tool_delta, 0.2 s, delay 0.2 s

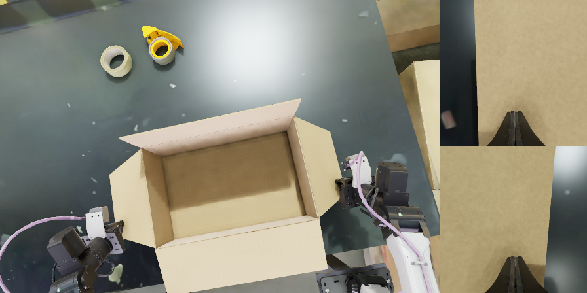R 230 907 48, -38 85 37, 92 29 26, 0. L -394 879 -70, 12 84 52, 97 -22 13, 0. Camera 1042, -12 98 17, 99 12 0

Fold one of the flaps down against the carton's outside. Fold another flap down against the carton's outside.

R497455555527502496500 L470550572466497503500
